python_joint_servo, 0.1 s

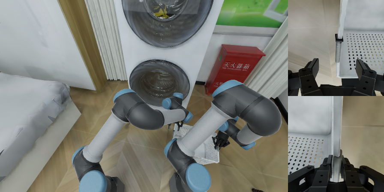R joints -243 -54 120 -133 -106 -42, 240 -580 201, -42 22 -88, -32 -94 -8, 12. L joints -236 -40 76 -102 -112 -31, 394 -256 265, -52 11 -85, -32 -94 8, 60. Camera -110 -4 1231, 68 -2 -73, -6 -100 -3
right.servo_j([-4.239, -0.943, 2.102, -2.320, -1.852, -0.735])
right.gripper.move(0.012)
left.servo_j([-4.113, -0.696, 1.324, -1.779, -1.953, -0.542])
left.gripper.move(0.060)

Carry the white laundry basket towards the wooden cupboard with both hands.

right.gripper.move(0.000)
left.servo_j([-4.114, -0.692, 1.322, -1.779, -1.953, -0.543])
